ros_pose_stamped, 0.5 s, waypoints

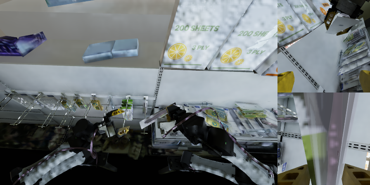R 182 -148 378, 81 41 -42, 39 17 91, 35. L 134 69 361, 31 -94 16, -73 -34 -59, 76. Camera -99 -8 882, 62 2 -79, 5 -100 1
right_pose: {position: {x: 0.1818, y: -0.1477, z: 0.3779}, orientation: {x: 0.450, y: 0.713, z: 0.463, w: 0.274}}
right_gripper: {position: 0.0346}
left_pose: {position: {x: 0.1341, y: 0.0690, z: 0.3608}, orientation: {x: 0.378, y: -0.525, z: 0.727, w: 0.227}}
left_gripper: {position: 0.0755}

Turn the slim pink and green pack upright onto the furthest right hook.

right_pose: {position: {x: 0.1810, y: -0.1465, z: 0.3776}, orientation: {x: 0.447, y: 0.716, z: 0.463, w: 0.271}}
right_gripper: {position: 0.0002}
left_pose: {position: {x: 0.0899, y: 0.0256, z: 0.3771}, orientation: {x: 0.272, y: -0.536, z: 0.772, w: 0.207}}
left_gripper: {position: 0.0752}
